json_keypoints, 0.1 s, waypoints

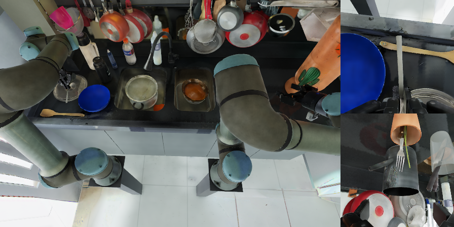R 353 -555 263, 77 40 -50, -47 88 0, 87. L 434 584 134, -30 -9 -95, -15 99 -5, 9. Camera -175 -47 972, 47 3 -88, 4 -100 -2
{"right": {"points": [260.8, -603.5, 322.4, 377.9, -602.7, 262.7, 328.0, -507.8, 262.3]}, "left": {"points": [470.1, 595.5, 247.6, 431.8, 598.8, 132.9, 436.2, 569.7, 134.4]}}

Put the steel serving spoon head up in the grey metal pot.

{"right": {"points": [260.9, -604.2, 322.7, 378.0, -603.6, 262.8, 327.9, -508.3, 262.6]}, "left": {"points": [431.4, 501.4, 262.3, 402.5, 490.2, 145.9, 401.9, 470.2, 149.7]}}
